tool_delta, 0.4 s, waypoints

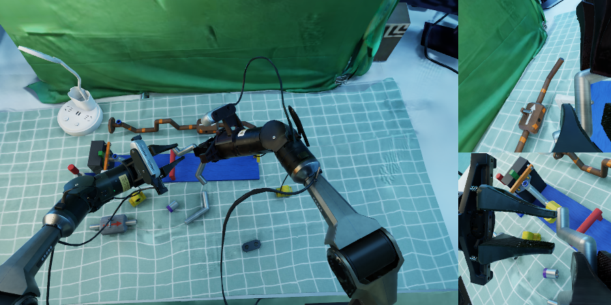R -57 690 338, -75 64 17, 57 49 66, 14. L -119 696 331, 76 30 58, 45 41 -80, 28. Camera 902, 1 90 43, 100 -2 0

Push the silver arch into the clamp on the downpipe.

R500500500500500500487 L501502484499500500501
